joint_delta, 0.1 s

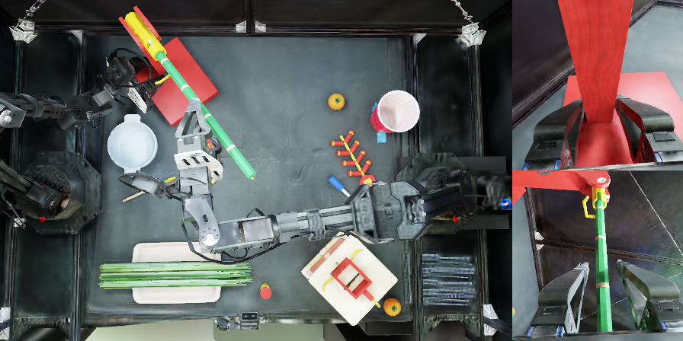R joints 7 41 -53 -75 92 -16, 137 89 356, 96 14 -25, 24 12 96, 35. L joints 63 17 61 -152 59 174, 313 219 56, 58 -74 -34, -79 -61 -1, 32. Camera -6 4 1005, 6 -2 -100, 0 -100 2

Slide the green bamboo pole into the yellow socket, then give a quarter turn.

R524494500495524498503 L491499505491502503524
